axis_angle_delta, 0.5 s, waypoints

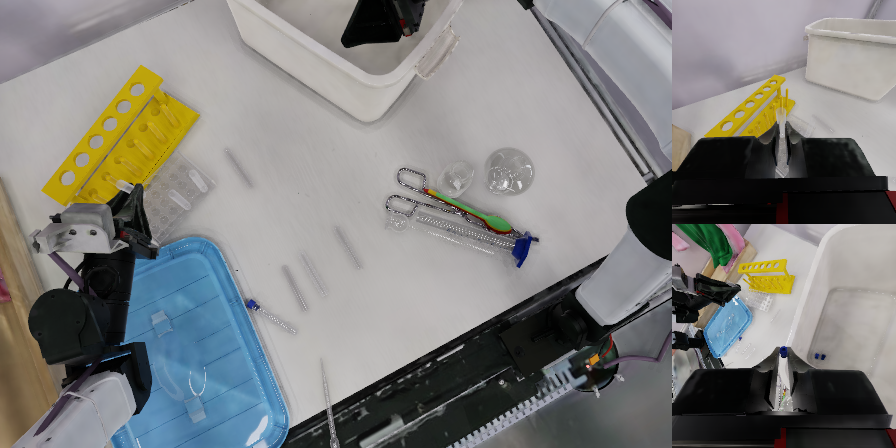R 455 -173 234, 42 75 -51, 67 -64 -39, 11. L 438 163 127, 87 -50 -2, -50 -87 -2, 10. Camera 156 9 757, 18 -10 -98, -47 -88 1

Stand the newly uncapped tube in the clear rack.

right position: 0.6 -3.3 -2.9; rotation: -0.93 0.36 0.07 11.3; gripper: 0.0
left position: -0.6 0.4 -2.6; rotation: 0.50 0.81 0.30 2.3; gripper: 0.0
